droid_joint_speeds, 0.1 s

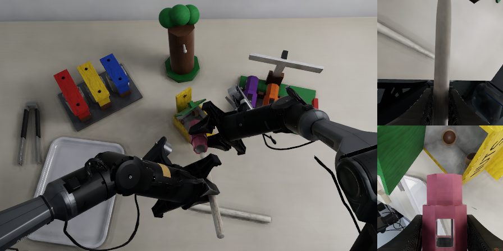R joints 20 114 -59 76 52 -17, 317 -27 96, 3 80 -60, -38 -55 -75, 38. L joints -51 84 -53 -44 36 -49, 160 -38 186, 4 -66 -75, 45 -66 60, 14. Camera -2 1 856, 41 0 -91, 0 -100 0

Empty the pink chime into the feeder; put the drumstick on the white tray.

[0.00, 0.00, 0.00, 0.00, 0.00, 0.00, 0.72, -0.07, -0.06, 0.01, 0.09, -0.01, -0.15, 1.00]
